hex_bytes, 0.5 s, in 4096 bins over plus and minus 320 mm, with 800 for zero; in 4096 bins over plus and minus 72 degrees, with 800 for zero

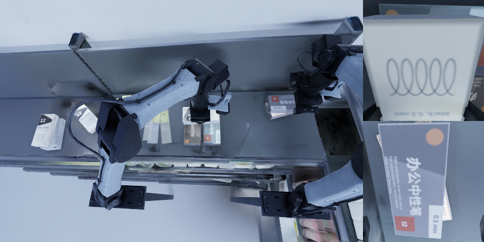R 348 604 324, 0 99 12, -4 12 -99, 97. L 8 627 292, 1 100 0, -2 0 -100, 63. Camera 710, -9 92 39, 99 10 0

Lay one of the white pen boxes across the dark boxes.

8008008008007FF7FA0007F97FE7FF8047FF7FCB0A
